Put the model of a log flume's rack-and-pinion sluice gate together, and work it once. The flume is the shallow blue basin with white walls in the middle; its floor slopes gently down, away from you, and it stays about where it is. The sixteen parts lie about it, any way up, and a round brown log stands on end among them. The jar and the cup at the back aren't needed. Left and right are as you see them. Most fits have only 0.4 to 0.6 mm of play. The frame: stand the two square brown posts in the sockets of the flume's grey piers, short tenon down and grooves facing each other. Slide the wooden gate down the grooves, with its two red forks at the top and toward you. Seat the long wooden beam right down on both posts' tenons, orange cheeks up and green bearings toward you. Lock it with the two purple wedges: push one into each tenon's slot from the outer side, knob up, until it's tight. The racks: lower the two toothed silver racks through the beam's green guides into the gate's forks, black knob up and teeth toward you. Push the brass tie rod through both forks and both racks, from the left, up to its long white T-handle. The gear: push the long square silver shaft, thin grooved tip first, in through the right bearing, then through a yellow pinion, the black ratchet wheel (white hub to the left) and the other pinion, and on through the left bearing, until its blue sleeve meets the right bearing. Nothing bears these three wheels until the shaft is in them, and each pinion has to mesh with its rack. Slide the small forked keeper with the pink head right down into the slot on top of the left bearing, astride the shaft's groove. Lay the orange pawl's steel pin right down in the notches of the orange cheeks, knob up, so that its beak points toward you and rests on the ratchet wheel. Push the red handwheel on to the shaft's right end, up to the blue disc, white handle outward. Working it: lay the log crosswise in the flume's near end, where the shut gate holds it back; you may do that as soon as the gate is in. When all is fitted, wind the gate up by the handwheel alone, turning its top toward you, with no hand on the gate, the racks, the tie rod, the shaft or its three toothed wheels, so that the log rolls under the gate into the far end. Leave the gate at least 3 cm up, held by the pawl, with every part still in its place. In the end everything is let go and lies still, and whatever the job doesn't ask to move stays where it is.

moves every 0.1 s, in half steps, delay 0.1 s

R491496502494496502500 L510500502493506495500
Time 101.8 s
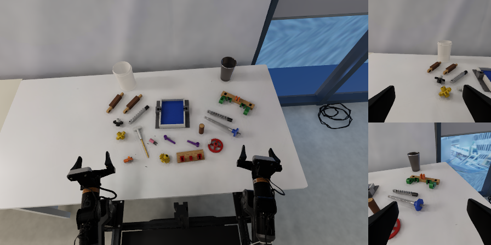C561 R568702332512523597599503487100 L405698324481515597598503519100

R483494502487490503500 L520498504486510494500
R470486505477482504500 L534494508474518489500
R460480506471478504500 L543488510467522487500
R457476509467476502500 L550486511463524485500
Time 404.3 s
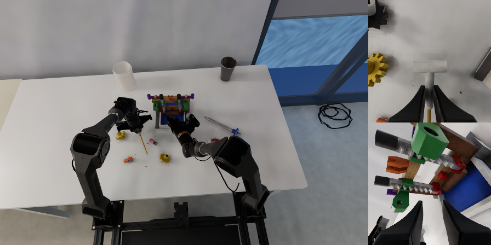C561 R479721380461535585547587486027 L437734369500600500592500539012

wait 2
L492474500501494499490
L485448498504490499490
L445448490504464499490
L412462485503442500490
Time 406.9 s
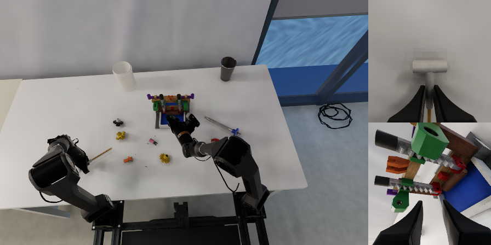C561 R479721380461535585547587486027 L377740330497600500441498581012

L506514495
L506514495
L506512495
L504508499
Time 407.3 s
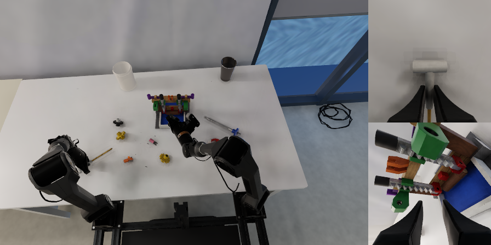C561 R479721380461535585547587486027 L378741329498600499440500580012

L503504500
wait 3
L500506500
L500512500501502499490
L500512500
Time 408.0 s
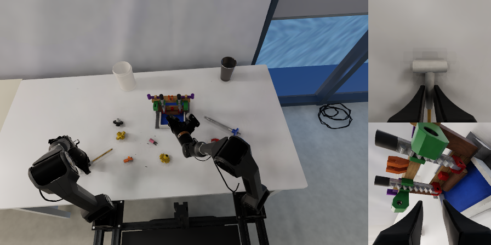C561 R479721380461535585547587486027 L378743329499600499438500579012

L500512500
L497512500
L497508500
L499506499
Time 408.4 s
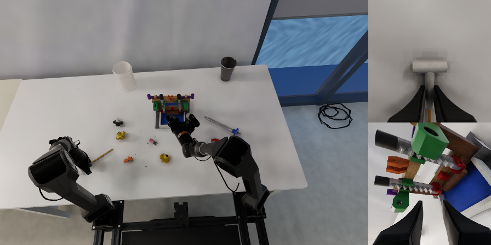C561 R479721380461535585547587486027 L378744329499600500439500579012

L499506496
L499506496
L499506496
L499506496
L499504496
L500504497
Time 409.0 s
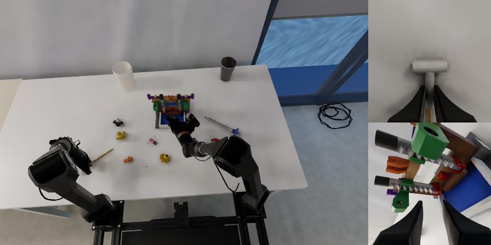C561 R479721380461535585547587486027 L378744329499600500439499579012

L500504497
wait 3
L499502499500500500514
L499502499500500500510
L500502497500500500507
L500494503
L500494503
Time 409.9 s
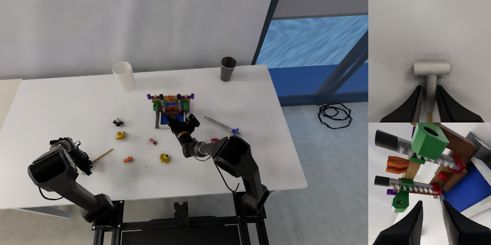C561 R479721380461535585547587486027 L378745329500600499439500579021

L500494503
L500474503
L500454503
L500436503
L498422507
L483398493509498489508
L469380477515498478508
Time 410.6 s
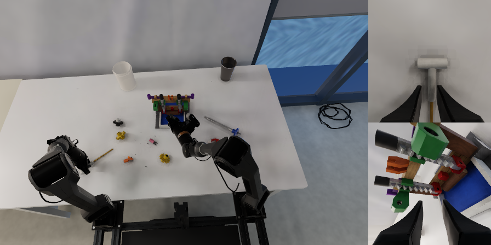C561 R479721380461535585547587486027 L378739328501600499438501579023

L462400467526502463533
L462428467538506455529
L460478476547508456515
L458516486552508462500
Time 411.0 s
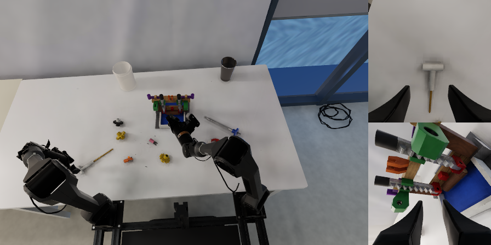C561 R479721380461535585547587486027 L371728321520597512436504577056

L476532503539508471500
L493528517525508483500
L503508519513506491500
L500494516509504498500
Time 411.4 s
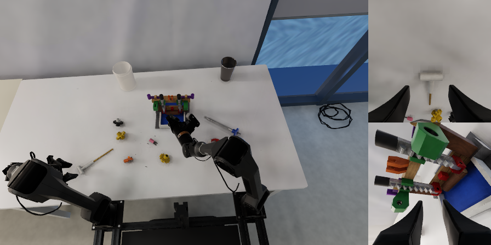C561 R479721380461535585547587486027 L368734319537589528439501579057

L499488511506502500500
L498486510
L498486510
L498484510
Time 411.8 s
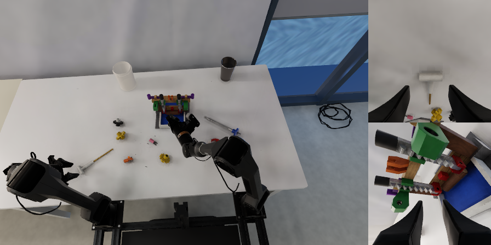C561 R479721380461535585547587486027 L368735320539588528439501579057

L497486508
L498488507
L498488504
L500490503
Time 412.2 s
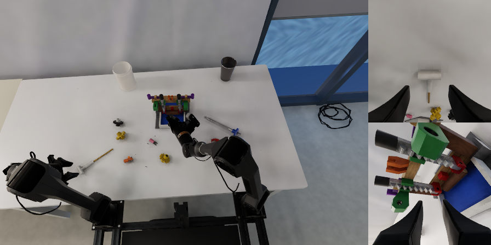C561 R479721380461535585547587486027 L368734321539587529439501579057

L499494501
hold
hold
hold
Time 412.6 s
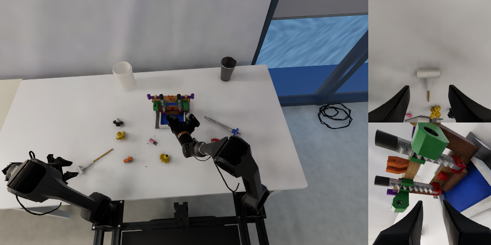C561 R479721380461535585547587486027 L368734321538587530439500579057

L508514506499500501500
L516528512498498504500
L522542515
L523552514
L518548511
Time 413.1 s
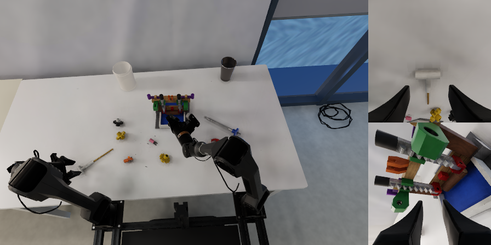C561 R479721380461535585547587486027 L370736323537588530439498579057

L515546508
L510534502
L509524498
L506516495
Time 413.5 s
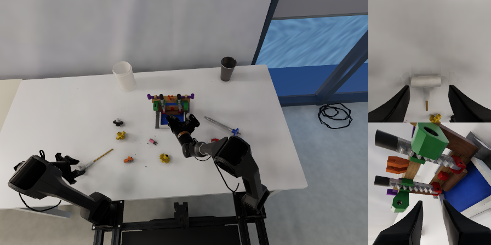C561 R479721380461535585547587486027 L371741325535588531439497579057

L507516493
L507514493
L507514493
L504512496497500497460
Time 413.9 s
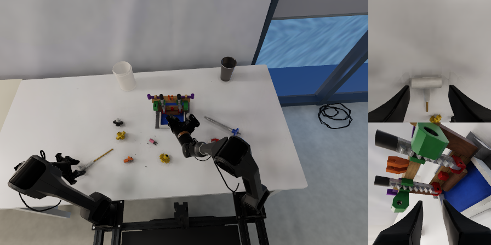C561 R479721380461535585547587486027 L372742325536588530439498579057

L503508497499500499460
L501504499499500499460
L501502499499500499460
L501502499499500499460
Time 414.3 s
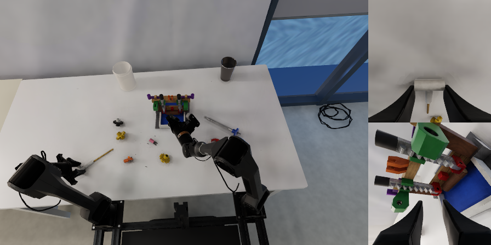C561 R479721380461535585547587486027 L372742325536588530439499579041

L501502499499500499460
L501478499
L501454499
L501440499
L499428501
L496446501
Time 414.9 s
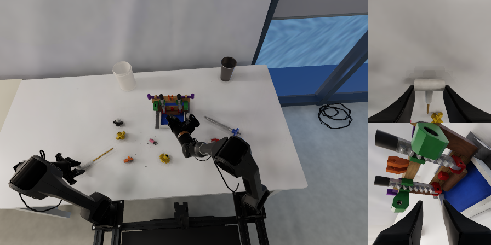C561 R479721380461535585547587486027 L373738324538588529439501579041

L496464501
L496478501
L496482501
L494482502
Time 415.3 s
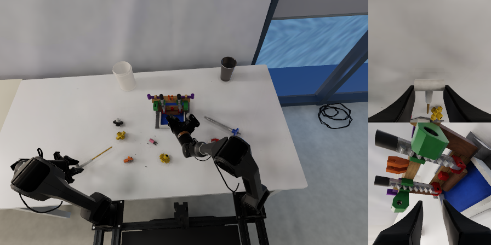C561 R479721380461535585547587486027 L373735324538588529439501579041

L494482502
L496484501
L497490500
L500496500
